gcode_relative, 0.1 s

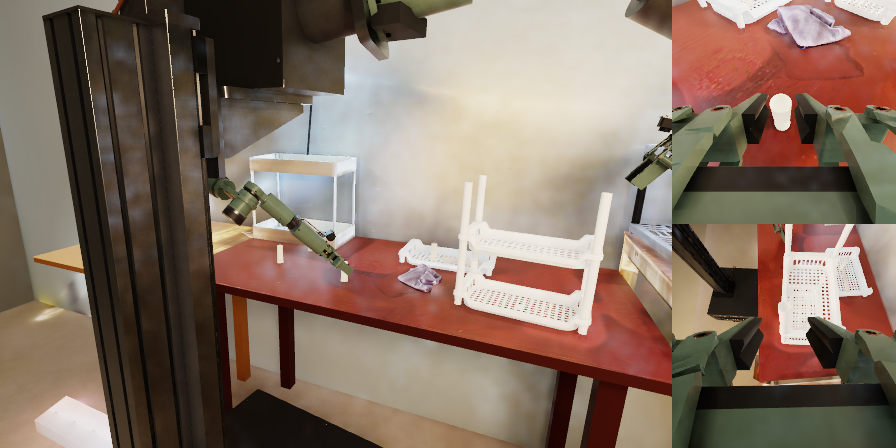R 342 -587 335, -5 60 -80, 100 7 -1, 46. L 327 32 42, 54 -50 -68, -68 -73 -1, 27. Camera -568 -495 429, 82 51 -24, 53 -85 1

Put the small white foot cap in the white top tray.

T1 G91 G1 X0.0 Y0.0 Z0.0 A0.0 B0.0 C0.0 S46.1
T2 G91 G1 X0.0 Y-0.1 Z-0.6 A0.0 B0.0 C0.0 S0.0
